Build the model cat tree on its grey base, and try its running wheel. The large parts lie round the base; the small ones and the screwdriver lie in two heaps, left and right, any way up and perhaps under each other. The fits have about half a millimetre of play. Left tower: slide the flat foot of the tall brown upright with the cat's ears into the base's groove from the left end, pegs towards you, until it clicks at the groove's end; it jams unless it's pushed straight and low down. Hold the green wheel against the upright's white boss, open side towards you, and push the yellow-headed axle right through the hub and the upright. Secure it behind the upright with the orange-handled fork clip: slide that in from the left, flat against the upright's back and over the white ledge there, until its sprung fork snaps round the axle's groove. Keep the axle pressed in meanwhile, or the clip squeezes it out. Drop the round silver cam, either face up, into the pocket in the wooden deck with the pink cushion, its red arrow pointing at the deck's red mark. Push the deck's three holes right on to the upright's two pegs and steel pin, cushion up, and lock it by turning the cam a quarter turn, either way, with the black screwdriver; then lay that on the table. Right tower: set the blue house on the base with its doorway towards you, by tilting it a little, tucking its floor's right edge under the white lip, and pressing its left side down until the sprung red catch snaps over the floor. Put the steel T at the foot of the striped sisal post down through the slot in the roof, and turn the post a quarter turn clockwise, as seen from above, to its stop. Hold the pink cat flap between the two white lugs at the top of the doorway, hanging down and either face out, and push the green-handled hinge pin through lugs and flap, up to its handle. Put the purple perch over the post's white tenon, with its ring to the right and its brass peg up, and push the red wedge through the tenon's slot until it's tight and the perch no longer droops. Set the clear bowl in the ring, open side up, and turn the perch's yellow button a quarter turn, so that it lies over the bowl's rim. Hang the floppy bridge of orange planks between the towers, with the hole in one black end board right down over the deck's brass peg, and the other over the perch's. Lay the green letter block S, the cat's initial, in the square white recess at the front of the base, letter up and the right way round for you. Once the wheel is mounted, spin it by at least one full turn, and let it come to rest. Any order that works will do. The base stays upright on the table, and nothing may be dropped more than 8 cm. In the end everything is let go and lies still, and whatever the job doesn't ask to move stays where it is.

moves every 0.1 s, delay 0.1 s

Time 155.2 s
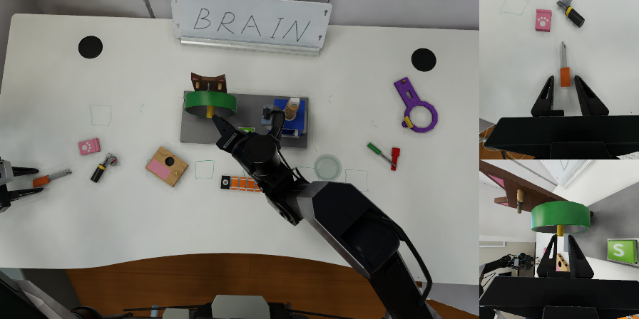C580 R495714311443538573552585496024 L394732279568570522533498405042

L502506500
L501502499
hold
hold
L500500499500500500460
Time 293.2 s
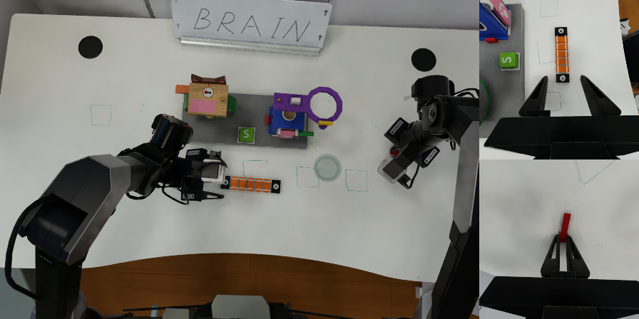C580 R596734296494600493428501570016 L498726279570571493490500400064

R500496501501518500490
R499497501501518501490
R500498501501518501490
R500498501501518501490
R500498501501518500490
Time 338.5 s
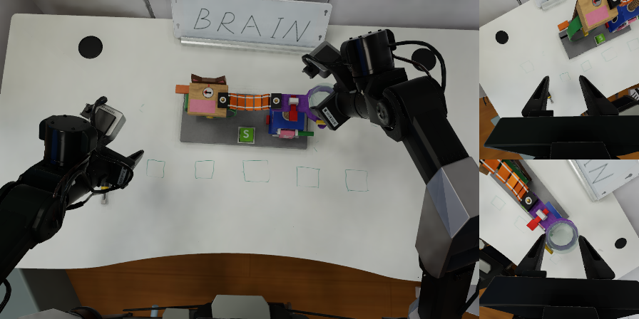C580 R547688314473591532574498567064 L455685290526582550589500454059

R501509499
R501508500
R501507500
R501506500
R500503499
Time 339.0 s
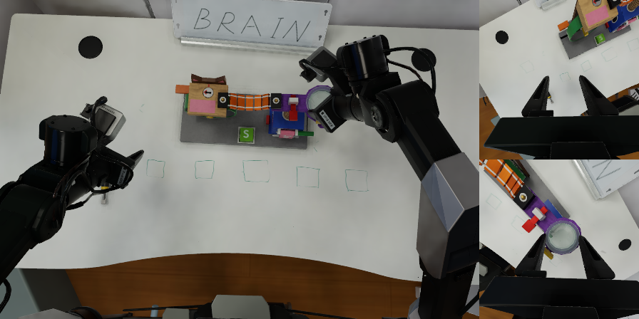C580 R547693314474591531574498567064 L455685290526582550589500454059

R500502498
hold
hold
R500500500500500500514
R500500500500500500512
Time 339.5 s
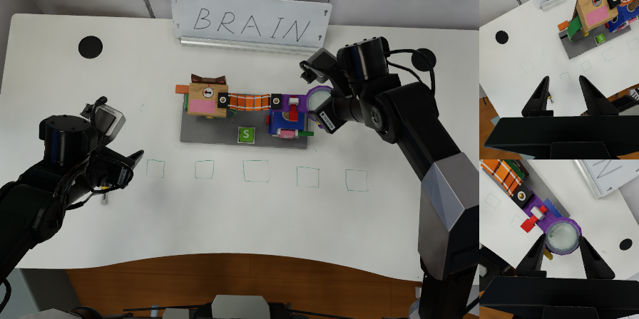C580 R547693313474591531574498567064 L455685290526582550589500454059

R500500500500500500510
hold
hold
hold
R500486500
R500472500
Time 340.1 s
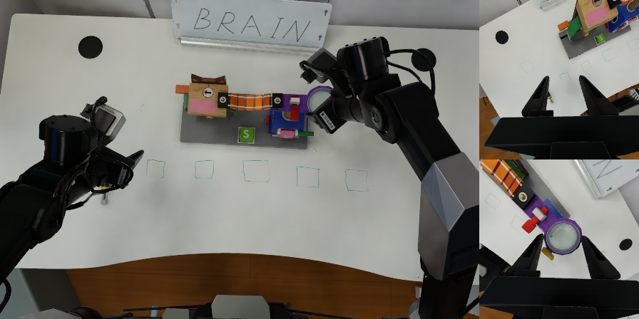C580 R547693313474592530574499567074 L455685290526582550589500454059

R499476503
R499491503
R500504499
R500505499
R500503500
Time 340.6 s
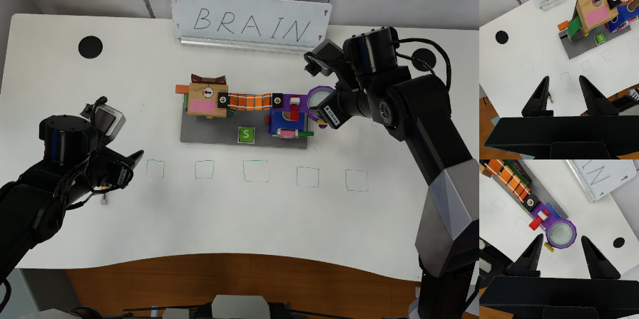C580 R547685314473591532574498567074 L455685290526582550589500454059

R500502500
hold
hold
hold
hold
R500493496501494497460
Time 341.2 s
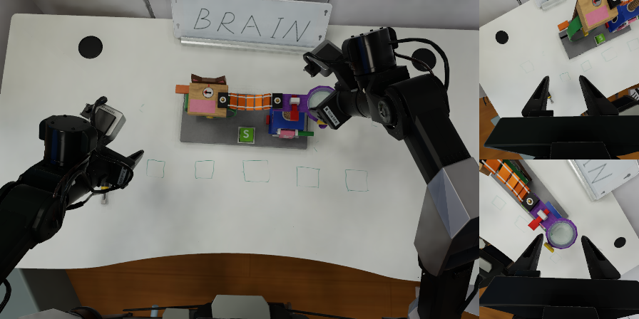C580 R547686314474591531574498567074 L455685290526582550589500454059

R500486493501487493460
R499485492502484492460
R498490494502484492476
R499498492501485492489
R498501494501485492500
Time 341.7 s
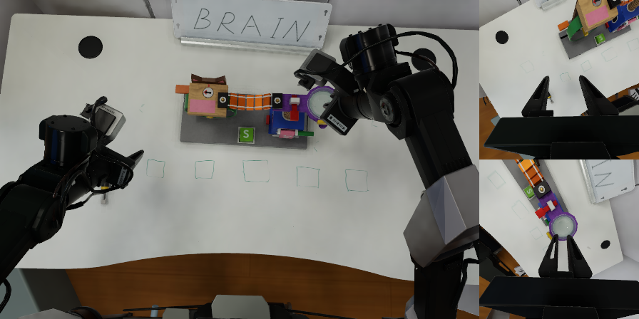C580 R547681310478594528556489582019 L455685290526582550589500454059

R500503492500484492500
R499504493501484492500
R500508492501485492500
R499509491501484492500
R500510491501486493500
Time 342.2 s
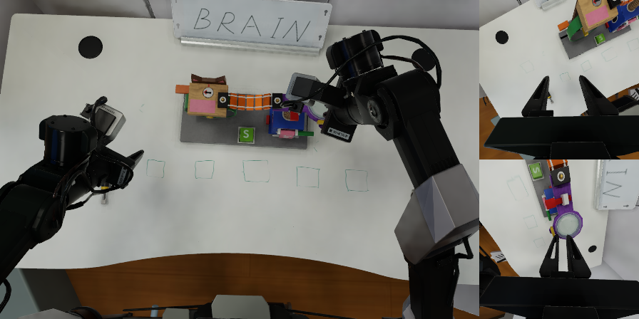C580 R547684306486596523529482594018 L455685290526582550589500454059

R500509493501489494500
R501509493501492496500
R500507496501495498500
R501505497501497498500
R501505498
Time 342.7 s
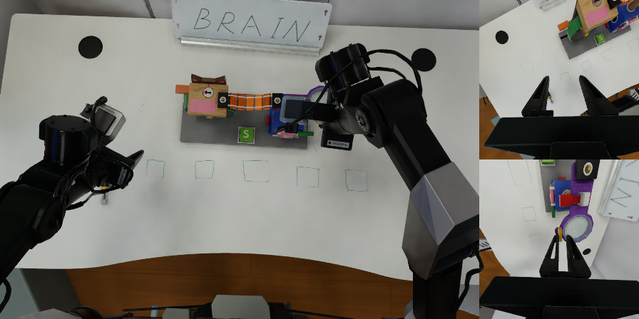C580 R547690304490597522512480597018 L455685290526582550589500454059

R500503498
R501503499
R500504500
R501505500
R501502499
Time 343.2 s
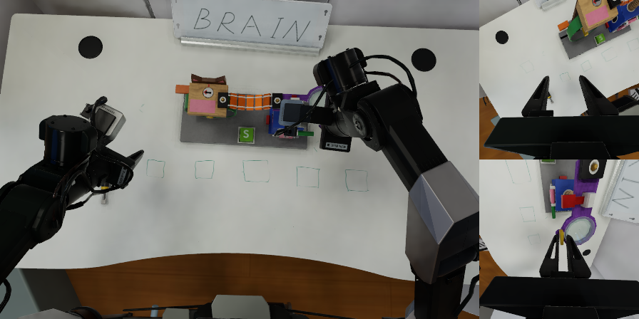C580 R547692304491597522511479597018 L455685290526582550589500454059

hold
R500497500
R500498501
R500498501500499500482
R500498500500499500482
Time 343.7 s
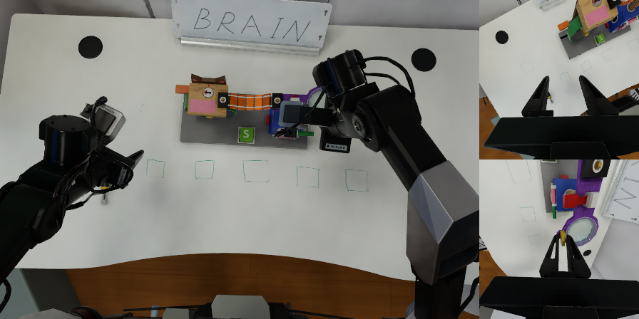C580 R547693303491597522511479597013 L455685290526582550589500454059

R500499500500500500493
R500500501500500500494
R500500501500500500494
hold
hold
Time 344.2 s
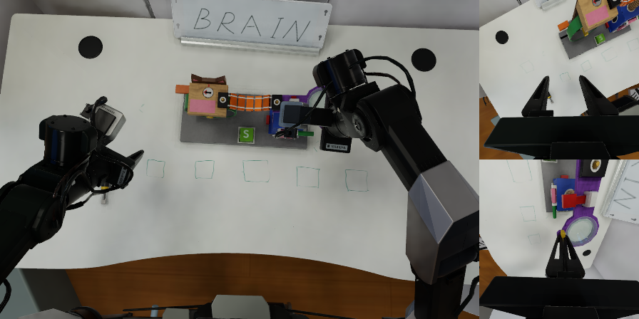C580 R547693303491597522511479597007 L455685290526582550589500454059

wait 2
R500500500499514504494
R500500500497528507494
R499499500497533508494
R499499500497533508494
R499499500497533508494
